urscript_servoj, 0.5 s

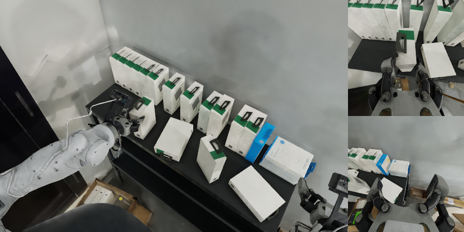R joints -52 -74 88 -121 -71 5 76, 557 -238 248, 95 14 -29, 15 -99 -1, 120. L joints 78 -32 -84 -121 37 34 -41, 521 373 133, 90 9 -42, 10 -99 -1, 39. Camera 163 -51 812, 51 36 -78, 58 -82 0
servoj([-0.8994, -1.3001, 1.5398, -2.1063, -1.2362, 0.0842, 1.3248]) # right
rq_move(0) # right
servoj([1.3615, -0.5592, -1.4587, -2.1070, 0.6486, 0.5993, -0.7207]) # left
rq_move(173) # left

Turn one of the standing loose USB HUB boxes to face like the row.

servoj([1.4069, -0.4826, -1.6343, -2.0841, 0.4900, 0.3756, -0.7459]) # left
rq_move(204) # left
